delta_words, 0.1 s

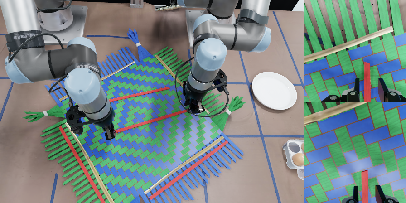R -97 766 324, 13 99 5, -32 -1 95, 27. L 185 766 422, 0 100 0, 32 0 -95, 27. Camera 802, 5 87 50, 100 -6 0

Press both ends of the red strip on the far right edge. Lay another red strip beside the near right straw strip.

R right 2 down 1 near 1 tipaway 0 open 1 L right 1 down 2 away 1 tipaway 0 close 1
